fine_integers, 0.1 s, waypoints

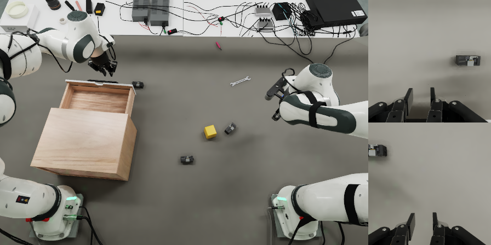R 371 -460 152, 0 0 -100, 72 -70 0, 31. L 601 356 154, 0 0 -100, -8 -100 0, 30. Camera -54 -17 1074, 39 -1 -92, 0 -100 1
37132,-46040,15156,28899,12215,-17,3078,60082,35584,15383,31386,-1266,70,3046

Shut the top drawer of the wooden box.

37142,-46118,15065,28919,12184,-11,3111,59082,35584,15583,31360,-1270,43,3090
